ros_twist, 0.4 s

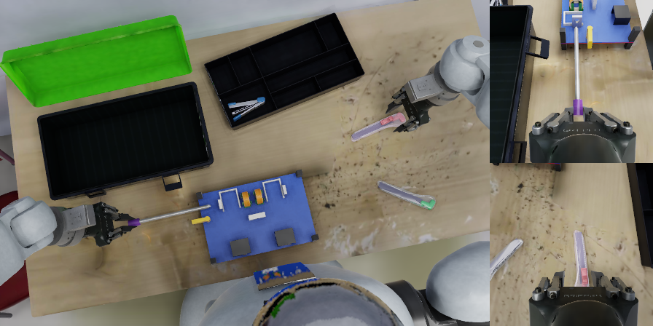R 375 -363 66, -4 26 -97, 99 12 0, 44. L 274 270 46, 0 -50 -86, -100 0 0, 16. Camera 95 49 1343, 20 -4 -98, -21 -98 0

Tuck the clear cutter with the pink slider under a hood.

right_twist: {linear: {x: 0.002, y: 0.017, z: -0.019}, angular: {x: -0.01, y: 0.00, z: 0.06}}
right_gripper: {position: 0.044}
left_twist: {linear: {x: 0.000, y: 0.000, z: 0.000}, angular: {x: 0.00, y: 0.00, z: 0.00}}
left_gripper: {position: 0.000}
